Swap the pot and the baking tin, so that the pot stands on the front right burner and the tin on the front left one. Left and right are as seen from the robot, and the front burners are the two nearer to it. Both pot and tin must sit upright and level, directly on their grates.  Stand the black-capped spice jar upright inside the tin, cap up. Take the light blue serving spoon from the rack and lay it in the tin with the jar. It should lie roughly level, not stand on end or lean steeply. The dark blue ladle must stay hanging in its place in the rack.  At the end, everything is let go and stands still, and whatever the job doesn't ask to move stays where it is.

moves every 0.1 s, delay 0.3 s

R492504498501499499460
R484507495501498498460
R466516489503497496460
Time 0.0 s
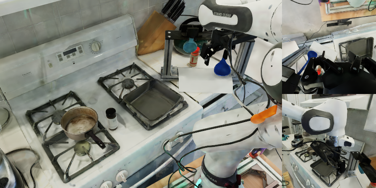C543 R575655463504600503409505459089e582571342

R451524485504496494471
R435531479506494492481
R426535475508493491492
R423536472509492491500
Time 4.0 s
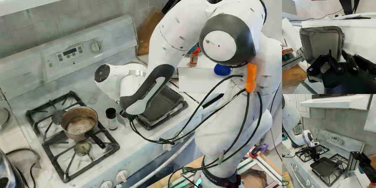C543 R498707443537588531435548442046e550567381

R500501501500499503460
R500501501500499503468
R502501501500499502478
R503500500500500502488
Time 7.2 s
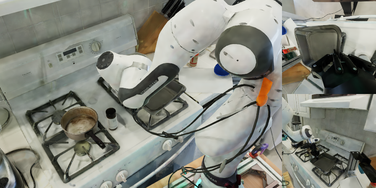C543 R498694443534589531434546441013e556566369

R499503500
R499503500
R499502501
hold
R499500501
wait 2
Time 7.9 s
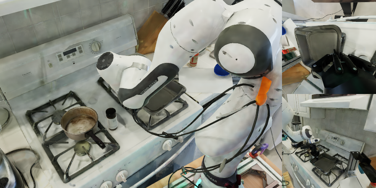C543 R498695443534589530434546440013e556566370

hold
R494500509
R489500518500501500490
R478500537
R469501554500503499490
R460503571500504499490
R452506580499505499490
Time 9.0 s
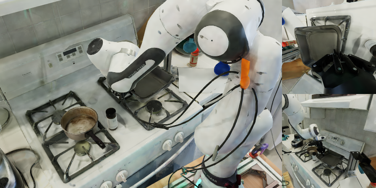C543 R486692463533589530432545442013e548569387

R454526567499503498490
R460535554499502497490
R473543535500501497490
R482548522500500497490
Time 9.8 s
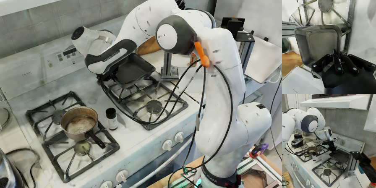C543 R465706497535590526429543445013e531592419

R496503503503500500530
R497503502503500500530
R498503502503500500529
R499505501502500499519
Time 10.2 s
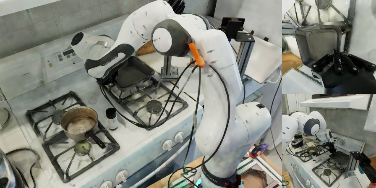C543 R464711498536590525429544445013e529596422

R499506499501500499509
R499506498
R499505499
R500504500
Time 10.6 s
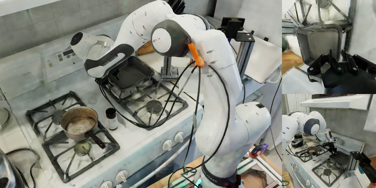C543 R464711499537589527429545446042e528596421

R500502501
hold
hold
hold
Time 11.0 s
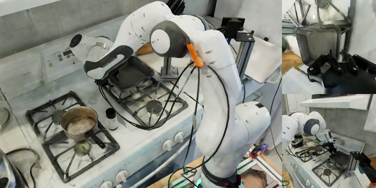C543 R464712498537589527430546446042e528597421

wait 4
R496492496
R492482494
R483465483
R476450471499500501500
R470445449497500501500
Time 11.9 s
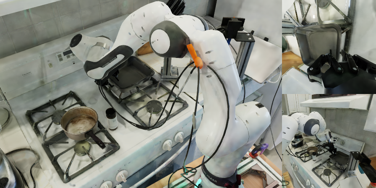C543 R463711499537589527429546446042e527597421

R466446432495501502500
R465459416493501503500
R466473409493502504500
R469486405492502505500
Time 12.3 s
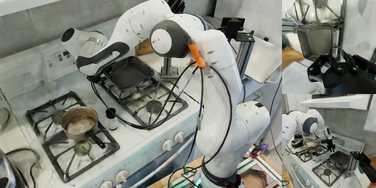C543 R453701493533590528429543445042e526594418

R473494404492502505500
R475496404492502505500
R474496406493502506500
R473495407493502506500
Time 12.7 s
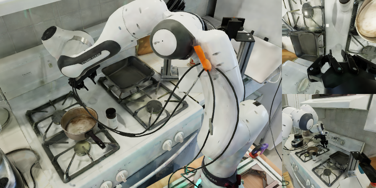C543 R437694469526594523426535442042e524590410

R472495408493502507500
R475495417494502506500
R478495426494502506500
R486495443495502504500
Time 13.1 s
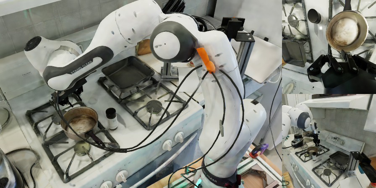C543 R425694442520597516424526440042e522588404

R492496456496502503500
R500497474497502502500
R504498485497502501500
R507498491497502500500
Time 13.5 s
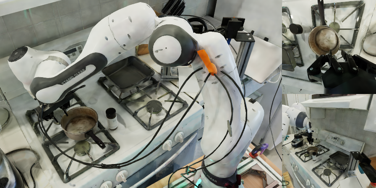C543 R415694421514598512423519439042e519588400

R508498492
R508498493
R508498493
R508498495
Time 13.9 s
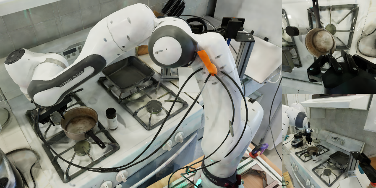C543 R414693418513599511422517439042e518588399

R508498497
R507497499
R505497500
R503497500
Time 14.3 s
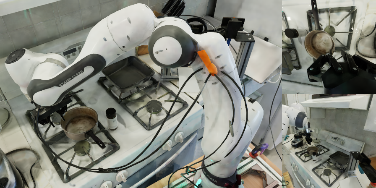C543 R414694416513599509422516440042e518588399

hold
hold
hold
R498501500
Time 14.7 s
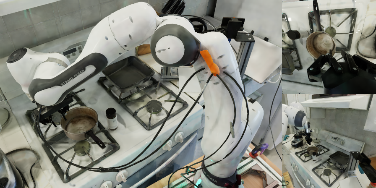C543 R416693416513599509421516440042e520586398

R498501500
R498501500
R498501500
R498501500
R498501500
R498501500
R498501500
R498501500
R498501500
R498501500
R499511500
R499520500
R501536501
R504549503
R505548504
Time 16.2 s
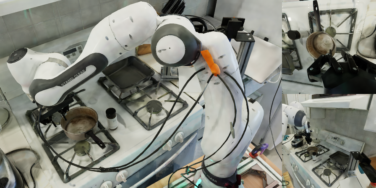C543 R416693416513599509421516440042e520587398

R505542505503499500500
R503526504504499500500
R502512503505500500500
R501503502505500500460
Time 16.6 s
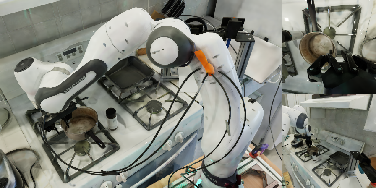C543 R417705416513599506422514440042e517590401

R500499502505500500460
R501499503505500500461
R501499504505501500472
R501499503504501500483
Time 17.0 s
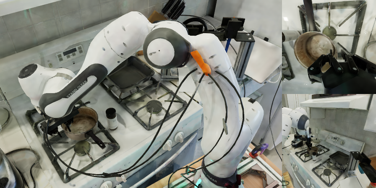C543 R417710416513599505422513439034e516592402

R502498501503500500493
R502498500
R502498501
R503498501
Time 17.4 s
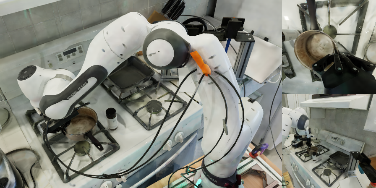C543 R417711417513599508422515440005e516592402

R503498501
R502498501
R502498501
hold
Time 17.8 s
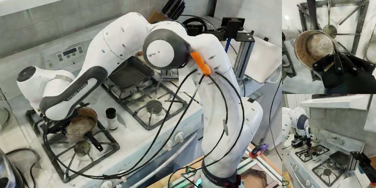C543 R417711417513599509422516440005e515592401

R500490500
R499481500
R499475500
R501472499
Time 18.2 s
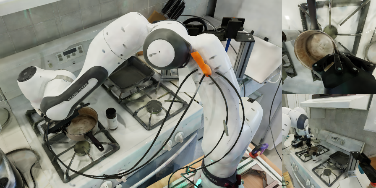C543 R417711417513599510422516440005e516591401

R503478497
R505486494497500497496
R505493492496500497496
R505497492496500497496
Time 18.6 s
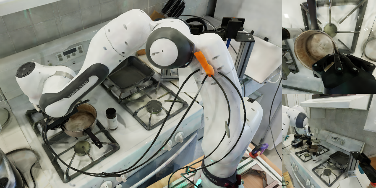C543 R416705418511599512421516440005e517589400

R504499492495500497496
R504498492496500497496
R502498494496499498496
R500497497497499499496
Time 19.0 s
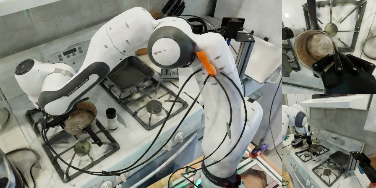C543 R416703418511599513421516441005e518588399

R499497500
R498497502
R498498503
R498500501
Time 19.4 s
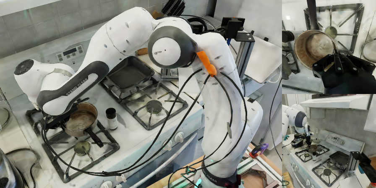C543 R418703416513599510422516440005e518588399

R498501500
R499502499
R499502499
R499502500
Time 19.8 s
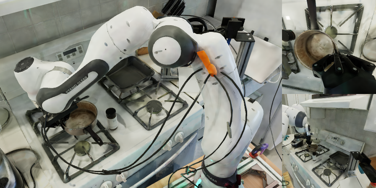C543 R418702417513599509422516440005e519588399

R499502500
R499502500
R499502500
R499502500
R499502500
R499502500
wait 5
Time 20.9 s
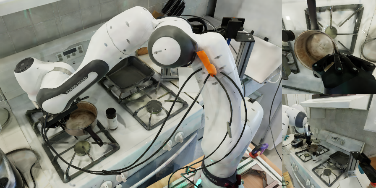C543 R418702417513599509422516440005e518588399

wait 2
R500491500
R501481500
R508462504
R517446506
R535439515
R551439522
R572453531
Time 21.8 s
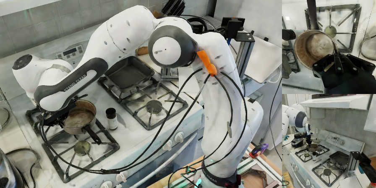C543 R416698417512599508421515440005e520587399

R589468536
R600486539
R603498540503499499496
R602509540504499501496
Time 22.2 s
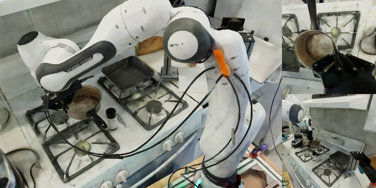C543 R426682424512599507421514440005e529579395

R600515539504499502496
R598519538504499502496
R597520537503499502496
R593524535503499503496
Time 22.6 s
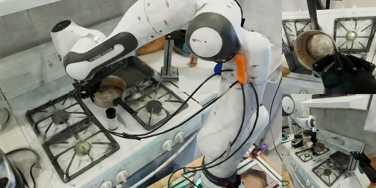C543 R451681437515599506422516440005e543571387

R590528534503499503496
R581535530504499503496
R573541527504499503496
R554542518504498502496
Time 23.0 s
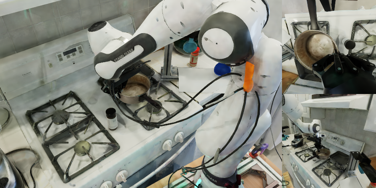C543 R477688449515599506422516440005e552567382

R539542512504497501496
R521535506504497501496
R509529503503497501496
R504518502503498501496
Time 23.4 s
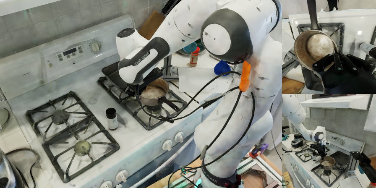C543 R497700457514599506420515441005e555567382

R503510503503499501496
R503504503504499501536
R504501504504499501536
R504500504504499501533
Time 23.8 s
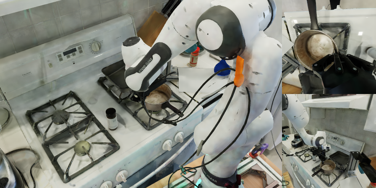C543 R500708458513599506422514440005e553568387

R505500503504500500523
R505501502503500500513
R505501499
R504501498
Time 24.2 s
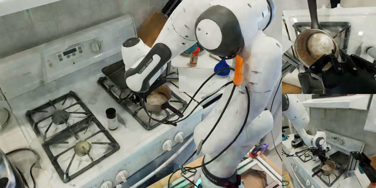C543 R500709458513599507422515439032e553568388

R503500498
R502498499
R501498499
R500498500
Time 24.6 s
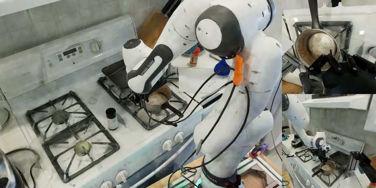C543 R501710459513599509422516439041e553568388

hold
hold
hold
hold
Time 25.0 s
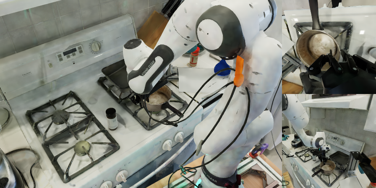C543 R501709459513599509422516440041e554568387

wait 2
R499491498
R497482498
R491466500
R485452500500500498500
R472451508501500496506
R461456516501499495506
R446473530502500493506
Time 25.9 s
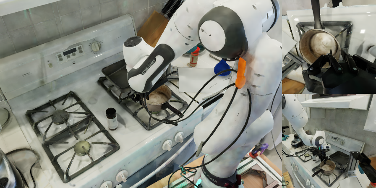C543 R501705460513599511422517440041e554567384

R437488543503500491500
R428503555504501489500
R421514561503501488500
R420520564503502488500
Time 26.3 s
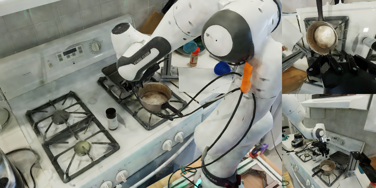C543 R492691465517597517423524441047e554567383

R421522564503502488500
R432522558503503489500
R443522551502503490500
R461522538501502492500
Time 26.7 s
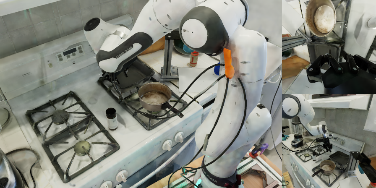C543 R473689481526593525427536442047e543575399

R474522528500502494500
R486518517499502496500
R492513510499502496500
R495509505499501497500
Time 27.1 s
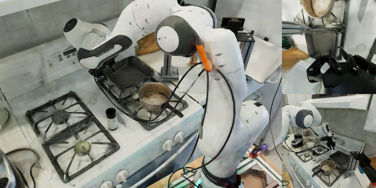C543 R458693494533590529429543445047e530587412

R496507502499501497500
R497507500499501497500
R498508499499501497500
R498508500499501497500
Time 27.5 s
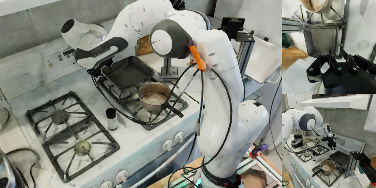C543 R456695497533590529429544445047e527592415

R498507500
R499504501
hold
hold
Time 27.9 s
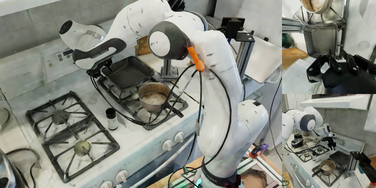C543 R456696497536589528430546446047e525593415

R501498500
R501498499
R501499498
R501499498
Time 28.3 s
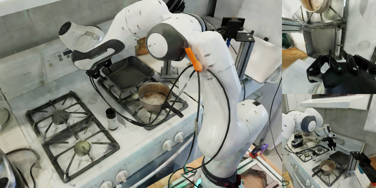C543 R455697497537589528430546446047e524595416

R501499498
R501499498
R501499498
R501499498
R501499498
R501499498
R501499498
R501499498
R501499498
R501499498
R505508501
R508517503499501500500
R514532508
R518545514500502501500
R515548517
R511546518501501503500
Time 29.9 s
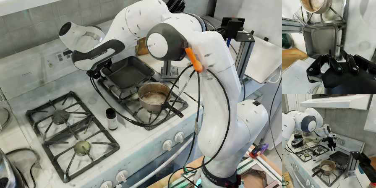C543 R457698497538589527430546446047e524595416

R504532515501500503500
R499520512502500503500
R496511509502500503460
R495507508503500502460
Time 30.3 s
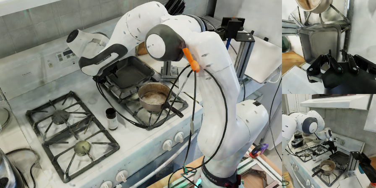C543 R463709499539589525429546446047e524597418

R495507508502499502460
R495507508502499502468
R495507507502500502478
R497506506501500501487
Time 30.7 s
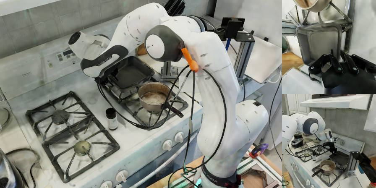C543 R463711500539589525429546447027e524598419

R498506505501500501487
R498506504500500501487
R499506503
R499506502
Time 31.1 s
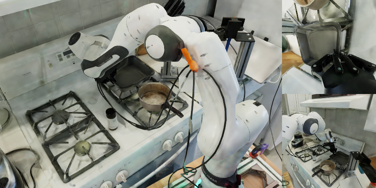C543 R462711501538589527429546447013e524598420

R499506502
R499506501
R499497501
R499489501
R499474501
R499460501
R499453500
R501450497
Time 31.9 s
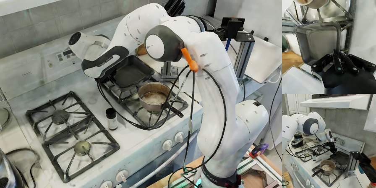C543 R462711502537589527429546447013e524598420

R503459492497500498490
R505469490497500498490
R505477489496500498490
R506482489496500498490
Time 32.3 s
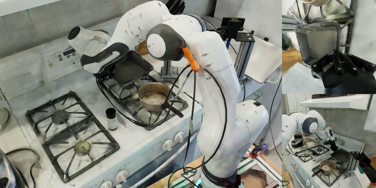C543 R461704504535589529428546449013e525597419

R506483488496500497490
R506483489496500497490
R505483490497500498490
R503486494
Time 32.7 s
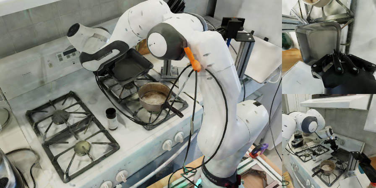C543 R460702504535589530428546449013e525595418

R502492497
R502498499
R502503499
R501505499
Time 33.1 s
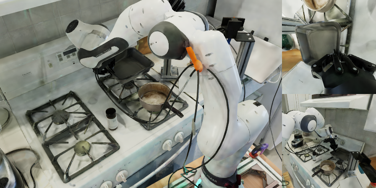C543 R461697502537589527428546447013e526594417

R501505500
R500504500
R500503501
R499502502
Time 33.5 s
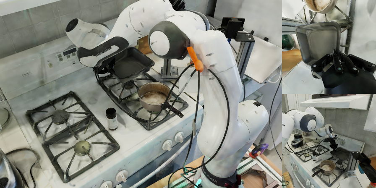C543 R462697502537589527429546447013e526593416

R499501502
R499501502
R498501502
R498501502
R498501502
R498501502
R498501502
R499501502
hold
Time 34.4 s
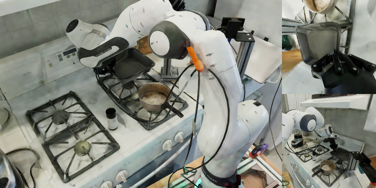C543 R462697501537589526429546447013e527593416

hold
hold
hold
hold
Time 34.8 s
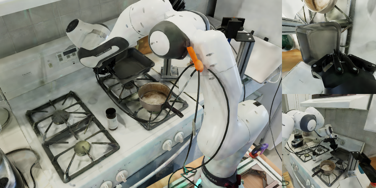C543 R462697502537589527428545447013e527593416

hold
hold
hold
hold
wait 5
